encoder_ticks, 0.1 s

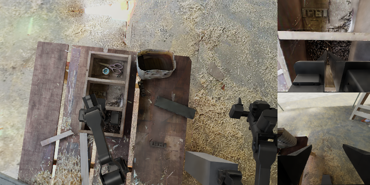R joints 0 69 74 -45 0 1, 351 -262 294, 77 -1 -64, -2 -100 -1, 86. L joints 27 86 56 -55 1 27, 237 373 77, 8 1 -100, 0 -100 -1, 2. Camera 186 195 1480, 13 1 -99, 10 -100 1
2045,2837,2893,1540,2050,2060,86,2350,3031,2684,1422,2063,2350,2

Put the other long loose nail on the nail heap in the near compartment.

2045,2837,2893,1540,2050,2060,86,2354,3038,2609,1499,2062,2354,0
